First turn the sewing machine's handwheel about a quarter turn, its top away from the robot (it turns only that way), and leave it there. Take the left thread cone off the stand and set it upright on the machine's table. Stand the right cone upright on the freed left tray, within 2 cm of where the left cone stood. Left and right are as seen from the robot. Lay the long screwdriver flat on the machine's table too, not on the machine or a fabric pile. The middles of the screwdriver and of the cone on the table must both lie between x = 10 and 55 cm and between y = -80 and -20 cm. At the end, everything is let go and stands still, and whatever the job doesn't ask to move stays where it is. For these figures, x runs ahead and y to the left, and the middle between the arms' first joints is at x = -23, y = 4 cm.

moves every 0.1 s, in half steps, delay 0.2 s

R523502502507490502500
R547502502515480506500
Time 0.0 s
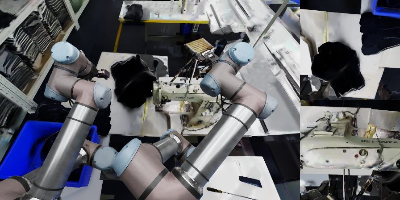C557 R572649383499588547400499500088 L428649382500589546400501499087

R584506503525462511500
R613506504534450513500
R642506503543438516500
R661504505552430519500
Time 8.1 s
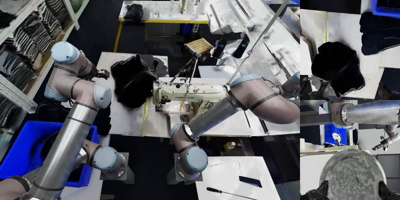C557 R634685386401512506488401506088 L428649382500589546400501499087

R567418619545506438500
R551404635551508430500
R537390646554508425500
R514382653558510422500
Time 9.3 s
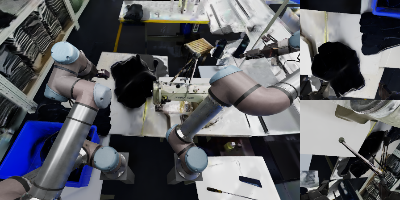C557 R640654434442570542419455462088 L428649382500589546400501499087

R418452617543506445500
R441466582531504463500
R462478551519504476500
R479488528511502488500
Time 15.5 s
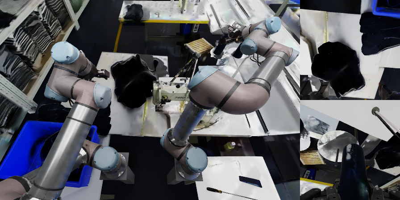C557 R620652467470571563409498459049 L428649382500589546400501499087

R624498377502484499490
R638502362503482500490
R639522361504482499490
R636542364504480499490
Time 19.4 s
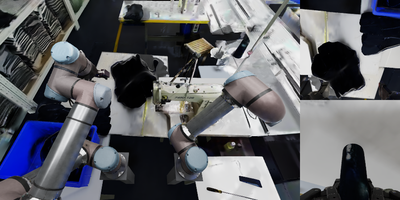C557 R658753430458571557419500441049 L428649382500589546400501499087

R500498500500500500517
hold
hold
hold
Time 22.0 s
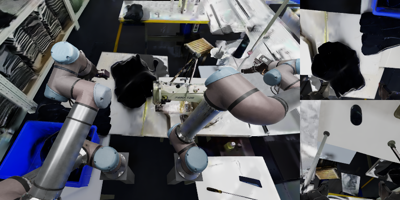C557 R662677433479571567404499471088 L428649382500589546400501499087

R474338611502568499500
R468372614503562500500
R464402612503554500500
R472434584503538500500
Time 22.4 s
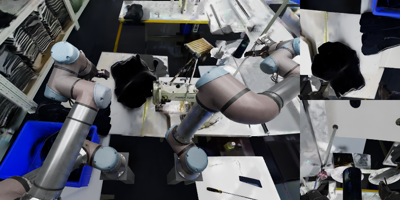C557 R661655443498571570400500498088 L428649382500589546400501499087

R481464558503524500500
R490482535502514499500
R494492518502506499500
R498496510
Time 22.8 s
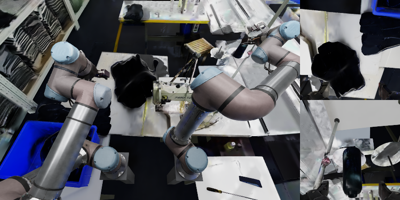C557 R657645454511571570401500516088 L428649382500589546400501499087

R500500506
R501500504
hold
hold
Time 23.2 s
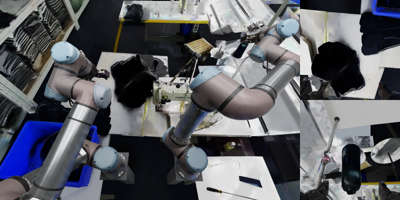C557 R656645455513570570402500518088 L428649382500589546400501499087

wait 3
R505514512
R509526526
R513544547
R515558561
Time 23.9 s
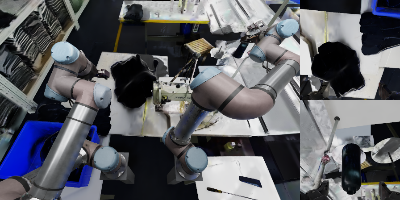C557 R657645456512570570402500517088 L428649382500589546400501499087

R516564568
R514568569
R512558561
R509550550
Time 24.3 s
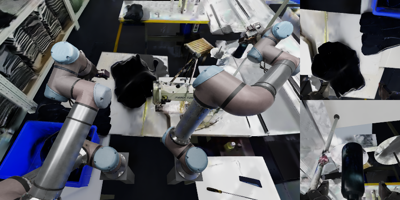C557 R659651463512570570401500517088 L428649382500589546400501499087

R506534535500502500460
R504522520500502500460
R502512512500500500460
R501506504
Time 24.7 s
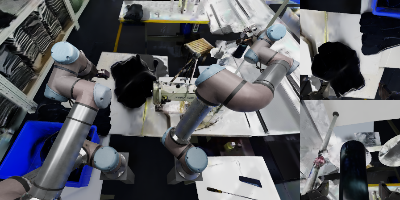C557 R660658469512570570402500517088 L428649382500589546400501499087

R500502503500500500460
R498500501500500500460
R498500501500500500460
R498500501500500500460
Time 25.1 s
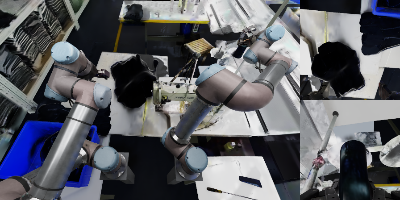C557 R660659470512570570402500518053 L428649382500589546400501499087

R500500500500500500460
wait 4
R500484500
R500468500
R500436500
R500410500
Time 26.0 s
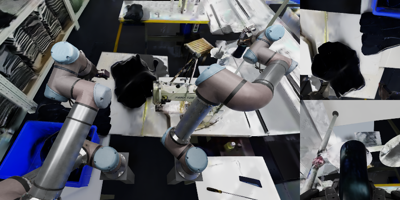C557 R660658470512570570402500517053 L428649382500589546400501499087

R499396498
R499388498
R499412498
R499438498
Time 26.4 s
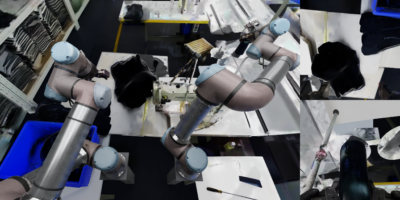C557 R660650470512571570402500517053 L428649382500589546400501499087

R499462498
R499478498
R499488498
R499492498
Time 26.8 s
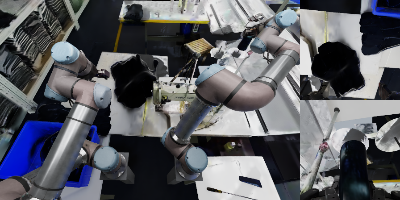C557 R660642470512571570402500517053 L428649382500589546400501499087

R499496498
hold
hold
hold
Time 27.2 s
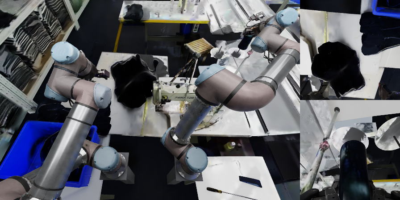C557 R660640470512570570402500517053 L428649382500589546400501499087

hold
R500504500
hold
hold
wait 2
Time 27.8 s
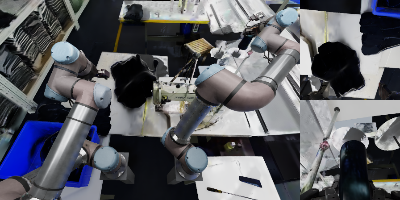C557 R660641470512570570402500517053 L428649382500589546400501499087

hold
R476490499
R449482499
R405470496
R370460495
R342460493
R322460491
R328482491
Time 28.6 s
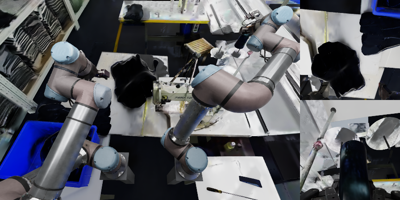C557 R650638470512570570402500517053 L428649382500589546400501499087

R338502491
R370540492
R398570494
R434596496
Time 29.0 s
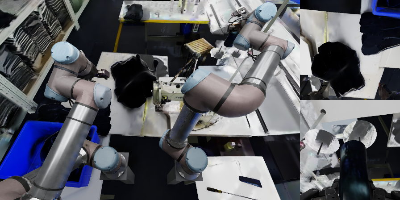C557 R630635469512570570402500517053 L428649382500589546400501499087

R459612498
R477608498
R489598499
R494578500
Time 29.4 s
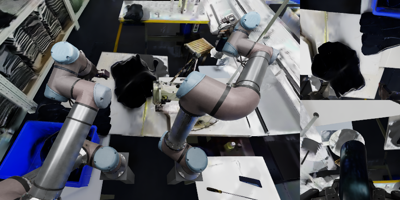C557 R621645468512570570402500517053 L428649382500589546400501499087

R497562500
R500542500
R500526500
R500516500
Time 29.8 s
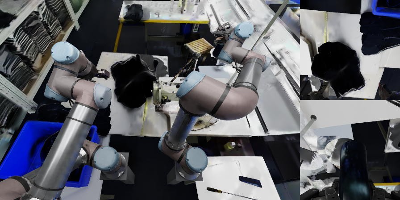C557 R619655468513570570402500517053 L428649382500589546400501499087

R500510500
R500506500
hold
hold
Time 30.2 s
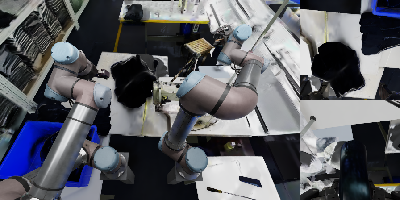C557 R619657468513570570402500517053 L428649382500589546400501499087

hold
hold
hold
R500498500500500500535
R500498500500500500535
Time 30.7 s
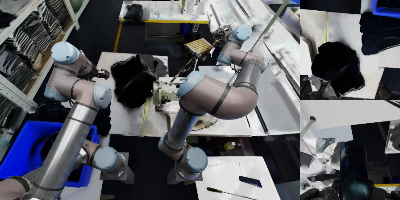C557 R619658468512570570402500517053 L428649382500589546400501499087

R500498500500500500535
R500498500500500500535
R500498500500500500535
R500500500500500500520
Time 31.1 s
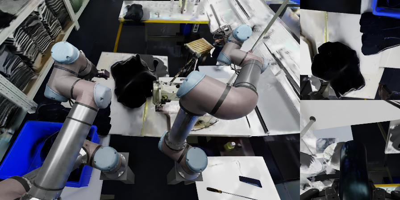C557 R619658468512570570402500517060 L428649382500589546400501499087

R500500500500500500505
hold
hold
hold
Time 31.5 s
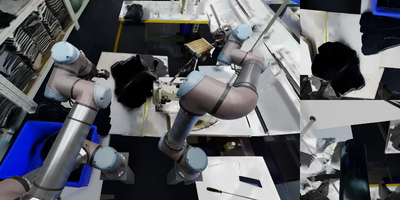C557 R619657468512570570402500517088 L428649382500589546400501499087

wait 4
R497484484
R494468471
R497450437498502501500
R500438411498504504500
R517440378494510508473
R533446354492516512473
R558468330489522518473
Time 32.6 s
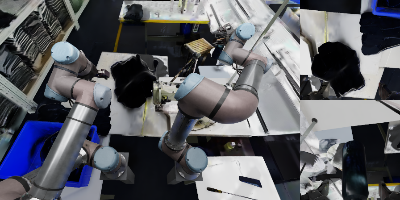C557 R619652462513571570402500518088 L428649382500589546400501499087

R578486313486528520490
R595506299484534524479
R607518292482538528494
R613526287481540530500
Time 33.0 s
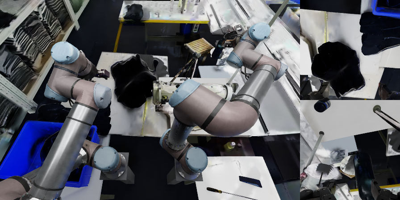C557 R626647443514574565404494527063 L428649382500589546400501499087

R617530283479540531500
R617534283479540531500
R616536281479540531500
R605546283479542531500
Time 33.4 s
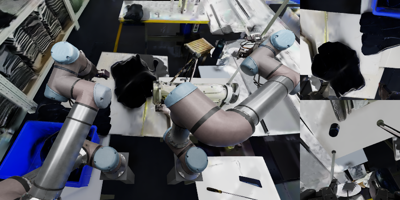C557 R640650417515581557411486543060 L428649382500589546400501499087

R592556286482542531500
R567576291482542531500
R547592295480542532500
R518616304479542531500
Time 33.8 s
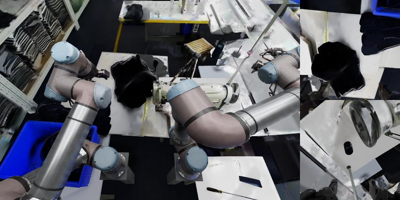C557 R653655391513587547422480559060 L428649382500589546400501499087

R495636308479542531500
R477650312479542531500
R464660315479542531500
R457666316480542532500
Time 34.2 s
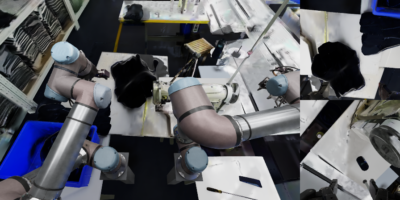C557 R657668367509592537436476573060 L428649382500589546400501499087

R453668317480542532500
R451670319480542532500
R450670317480540532500
R451670319481540530500
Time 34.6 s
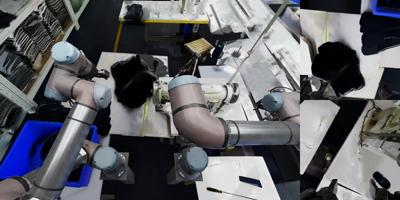C557 R653687345502596528453476585060 L428649382500589546400501499087

R451670319481540530500
R450670320481540530500
R450670320479542531500
R450670320479542531500
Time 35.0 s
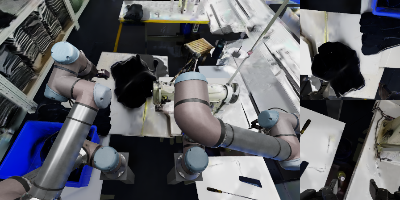C557 R648708323494598520472479594060 L428649382500589546400501499087

R450670320480542532500
R450670320480542532500
R447670320480542532500
R446670325481540530500
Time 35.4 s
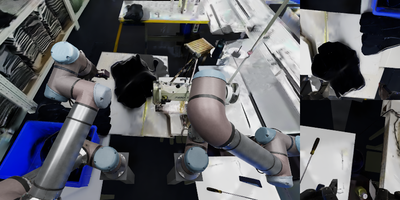C557 R642728301485598514491485598060 L428649382500589546400501499087

R446670331482538528500
R443672349484532524500
R442674363487528522500
R438676387490522516500
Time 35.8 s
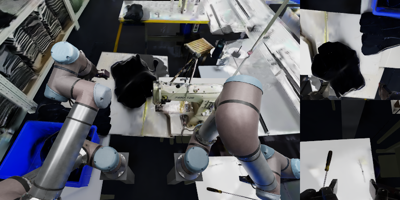C557 R637749279474596509509493599060 L428649382500589546400501499087

R437678407493516511500
R435676426496510508500
R437670441498506504500
R444650456
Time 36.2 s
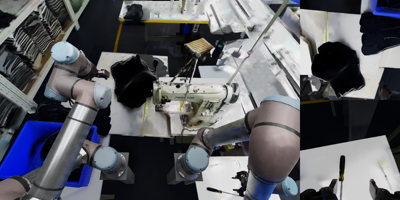C557 R630770264468595507519499598060 L428649382500589546400501499087

R450628466
R463590479
R476556487
R485532494
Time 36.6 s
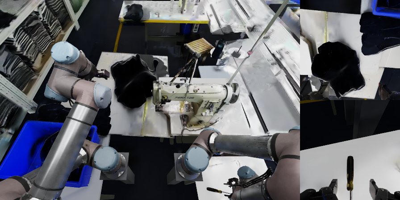C557 R624789258467594507521500598060 L428649382500589546400501499087

R492516496
R494508500
R497504500
hold
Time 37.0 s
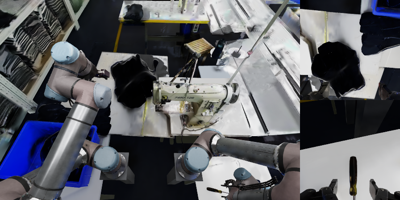C557 R622794257467594507521500598060 L428649382500589546400501499087

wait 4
R498518504500498500500
R497536505500496500500
R492562506
R488582508500494500500
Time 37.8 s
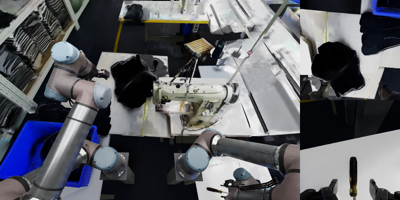C557 R621795257467594508521500598060 L428649382500589546400501499087

R484590506
R480594507
R480580504
R481568503
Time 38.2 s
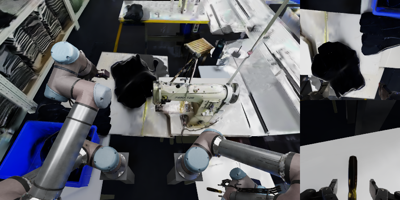C557 R620803258467594507519499598060 L428649382500589546400501499087

R486550502
R490536501
R494522500500500500460
R499512498500500500460
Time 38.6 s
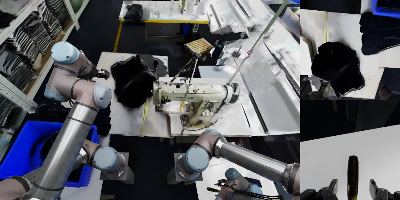C557 R617812259467594507518499598060 L428649382500589546400501499087

R502506499499500498460
R502504499
R502502499499500498460
R502502499500500500462
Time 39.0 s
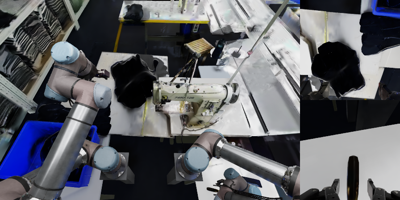C557 R617814259467594507518499598046 L428649382500589546400501499087

R500500500500500500477
R500500500500500500478
R500500500500500500478
hold
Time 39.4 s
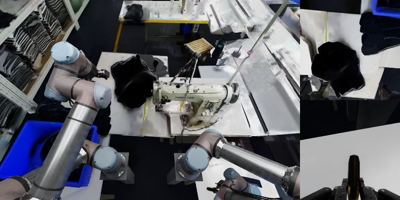C557 R617814258467594506518500598023 L428649382500589546400501499087

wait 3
R500486500
R503472500
R507448499
R513426497
R517416499
R519410497
R514430498
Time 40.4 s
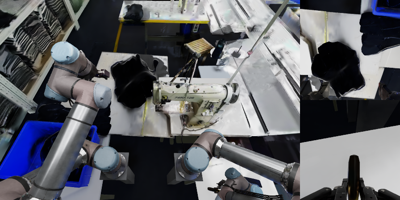C557 R618809258467594506518500598023 L428649382500589546400501499087

R510452499
R506472500
R504484502
R501492502
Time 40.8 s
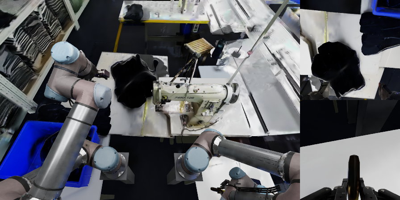C557 R619800258467594506518500598023 L428649382500589546400501499087

R501494502
hold
hold
hold
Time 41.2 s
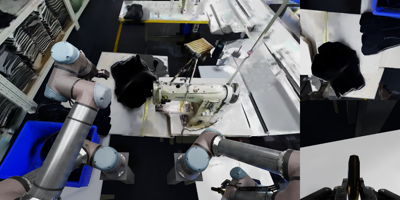C557 R620799258467594506518500598023 L428649382500589546400501499087

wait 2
R505478506
R510452512
R519410523
R527374532
